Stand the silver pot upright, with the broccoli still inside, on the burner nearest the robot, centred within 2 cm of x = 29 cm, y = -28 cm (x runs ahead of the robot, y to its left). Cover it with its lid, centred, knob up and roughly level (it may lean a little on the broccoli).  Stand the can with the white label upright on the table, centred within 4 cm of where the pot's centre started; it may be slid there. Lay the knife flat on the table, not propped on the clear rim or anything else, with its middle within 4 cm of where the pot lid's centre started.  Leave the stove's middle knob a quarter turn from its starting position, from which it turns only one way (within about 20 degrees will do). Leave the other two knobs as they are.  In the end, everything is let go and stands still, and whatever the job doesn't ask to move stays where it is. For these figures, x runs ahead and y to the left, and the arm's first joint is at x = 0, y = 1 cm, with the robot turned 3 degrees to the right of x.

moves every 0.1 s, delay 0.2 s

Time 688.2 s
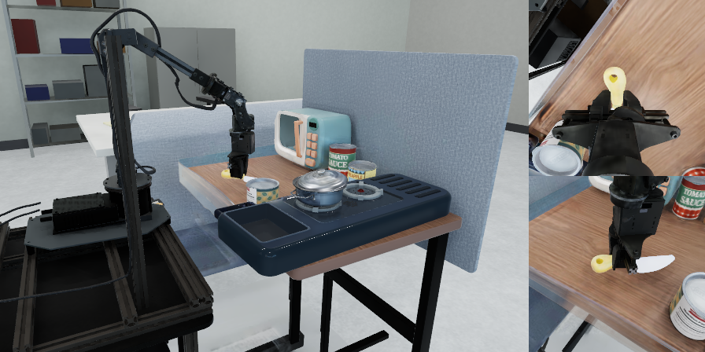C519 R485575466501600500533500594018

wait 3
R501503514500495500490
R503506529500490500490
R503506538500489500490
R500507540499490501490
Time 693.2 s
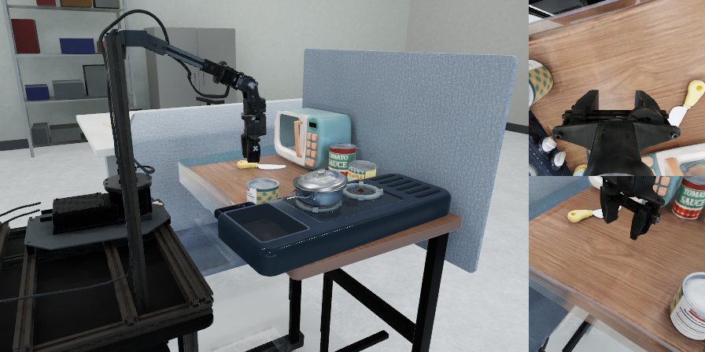C519 R491568473502600500474500597050

R501497472500499500500
R500497466500495500500
R500496459500496500500
R499498473
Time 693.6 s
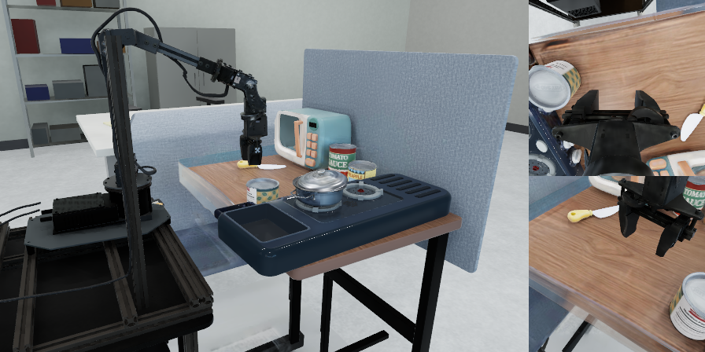C519 R492566461502600500467500594050

R500499473499498500500
R501498467499493500500
R500498472500497500500
R500501475500497500500
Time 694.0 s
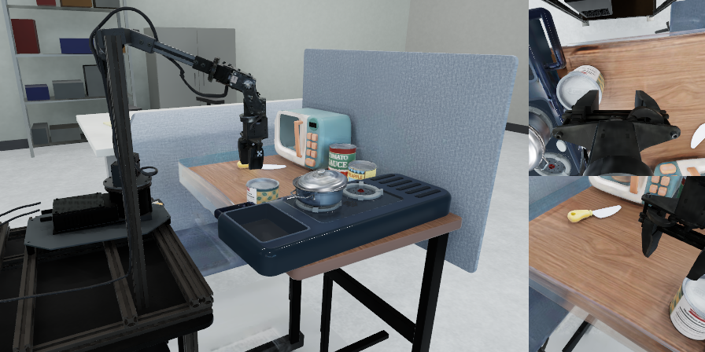C519 R492565450502600500460501591050

R500504476500493501500
R500503481500496500500
R501502485500496500500
R501502484500493501500
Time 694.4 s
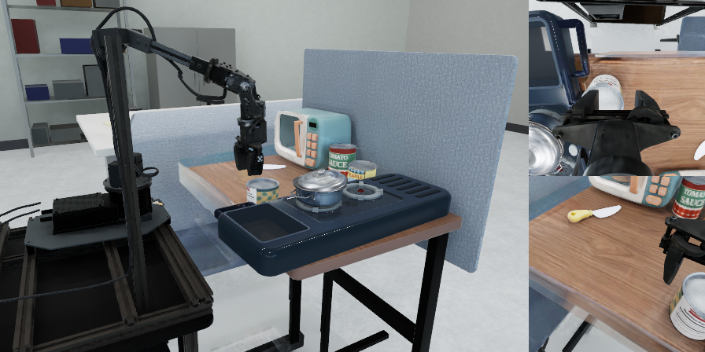C519 R491564441502600500452501588050

R501502487500496500500
R500503489500496500500
R500503489499492500500
R500503491499495500500
